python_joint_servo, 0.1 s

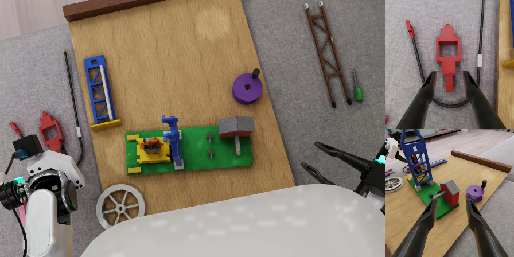R joints -42 -81 99 -21 57 -10 -41, 207 -183 152, 71 66 -25, 68 -73 0, 33. L joints -14 24 -11 13 -29 17 35, 316 244 35, 66 11 -75, 19 -98 3, 30. Camera 163 17 781, 19 -4 -98, -20 -98 0
right.servo_j([-0.727, -1.420, 1.723, -0.366, 0.987, -0.168, -0.717])
right.gripper.move(0.033)
left.servo_j([-0.237, 0.419, -0.186, 0.230, -0.509, 0.288, 0.618])
left.gripper.move(0.030)

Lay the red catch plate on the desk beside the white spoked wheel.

right.gripper.move(0.032)
left.servo_j([-0.244, 0.417, -0.183, 0.245, -0.516, 0.285, 0.621])
left.gripper.move(0.031)
